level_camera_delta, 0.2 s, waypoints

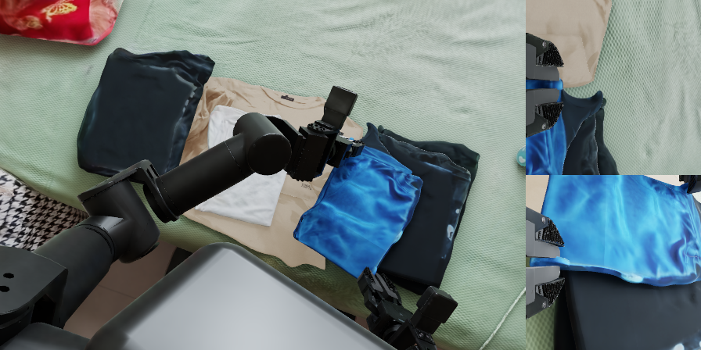R 249 869 -41, 0 80 61, 89 28 -37, 10. L 203 844 269, 50 79 35, 81 -28 -52, 9. Camera 935, 0 98 22, 100 0 0

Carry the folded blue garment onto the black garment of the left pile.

R500500500500500500490 L500502498499500500491
